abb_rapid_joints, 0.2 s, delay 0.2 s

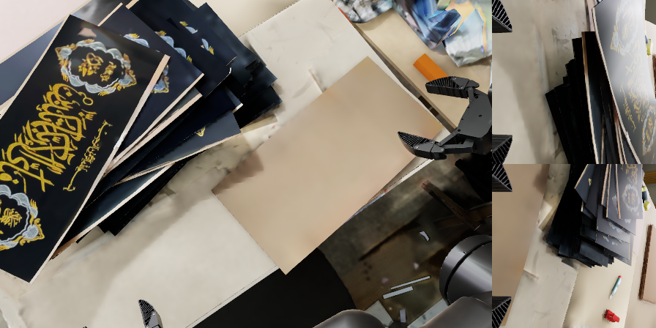R joints 38 -11 -58 -140 -7 42 71, 265 -436 262, 74 32 -60, 40 -92 1, 105. L joints 57 12 5 -144 8 27 -1, 276 233 138, 82 -11 -57, -14 -99 -2, 105. Camera 185 -15 1021, 21 -14 -97, -56 -83 0
T_ROB_R: MoveAbsJ [37.5,-10.6,-58.5,-140.1,-7.0,42.2,70.8], vmax, fine, tool0;
T_ROB_R: g_MoveTo 105.2;
T_ROB_L: MoveAbsJ [56.9,12.2,4.9,-144.3,8.3,26.8,-0.7], vmax, fine, tool0;
T_ROB_L: g_MoveTo 105.2;

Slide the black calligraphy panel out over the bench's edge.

T_ROB_R: MoveAbsJ [31.6,-12.2,-51.5,-133.3,-5.6,43.8,64.6], vmax, fine, tool0;
